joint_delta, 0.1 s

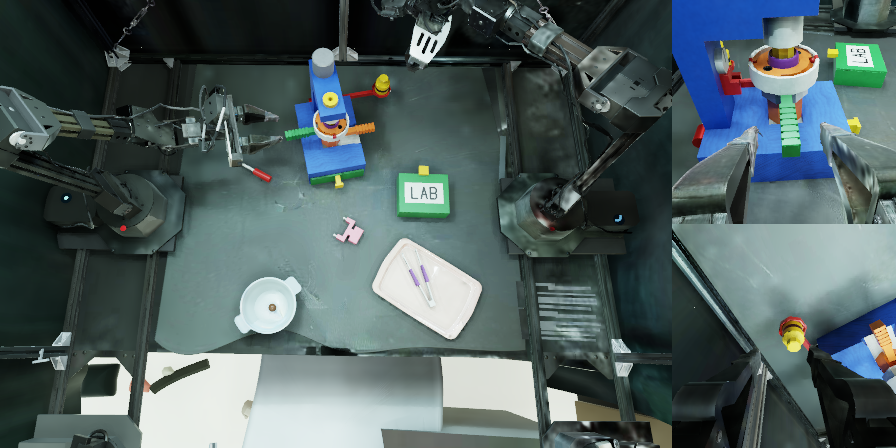R joints -47 7 0 5 70 -23, 303 -157 182, 9 19 -98, -92 40 0, 39. L joints 41 -11 69 37 -51 -18, 147 144 150, 21 -96 -21, -98 -21 0, 40. Camera -300 20 983, 27 -1 -96, 1 -100 1

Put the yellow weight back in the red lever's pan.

R489490517501506493501 L500500500500500500501
